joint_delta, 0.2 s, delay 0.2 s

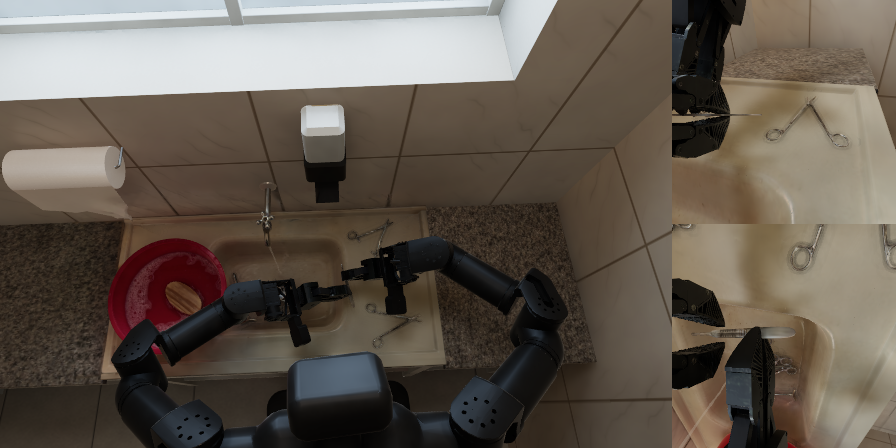R joints -59 -48 78 -94 51 -41 28, 417 -57 90, 11 56 -82, -15 83 55, 19. L joints -46 45 -79 -98 -46 -23 -13, 374 -56 82, 15 -83 -54, -9 54 -84, 2. Camera 70 -10 1346, 38 -2 -92, -8 -100 -1

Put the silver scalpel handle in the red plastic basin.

R498489496488489501508507 L498515504488505496498498
